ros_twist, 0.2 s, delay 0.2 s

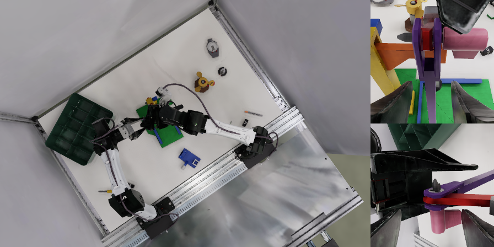R 368 61 290, 60 57 -56, -11 -64 -76, 63. L 384 79 221, -11 -99 -10, -99 11 1, 38. Camera 205 -15 1425, 6 -4 -100, -56 -83 0

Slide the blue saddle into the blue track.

right_twist: {linear: {x: -0.055, y: -0.052, z: 0.063}, angular: {x: 0.02, y: 0.02, z: 0.01}}
right_gripper: {position: 0.063}
left_twist: {linear: {x: -0.002, y: 0.035, z: 0.094}, angular: {x: 0.01, y: -0.06, z: 0.01}}
left_gripper: {position: 0.038}
